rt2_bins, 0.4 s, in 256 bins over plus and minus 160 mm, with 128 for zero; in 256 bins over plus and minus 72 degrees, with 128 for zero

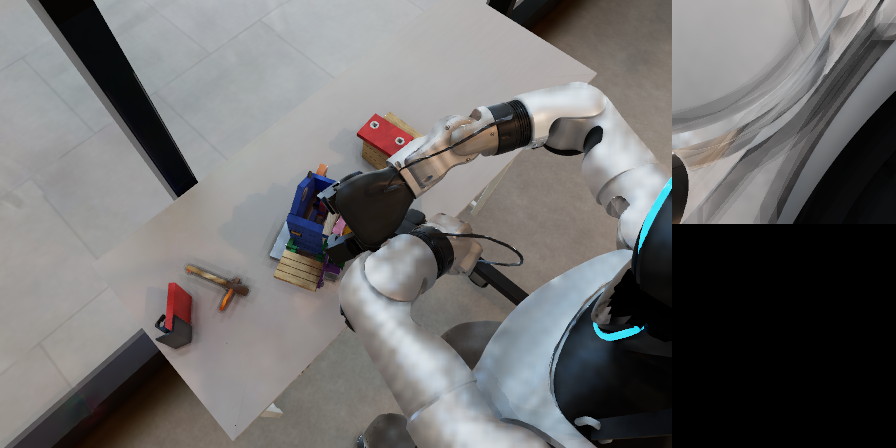R 296 4 159, 39 10 -91, -26 97 0, 28, tips -20 70 129, -22 104 124, -51 43 53. L 275 -33 111, 93 36 0, 0 1 -100, 23, tips 19 67 125, 15 91 124, 47 33 51. Camera 134 191 719, 28 -30 -91, -73 -68 0

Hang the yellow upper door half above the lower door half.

0 128 128 120 128 128 128 236 128 128 128 128 128 128 128 128 128 128 128 128 128 128 128 252 128 128 128 128 128 128 128 128 128
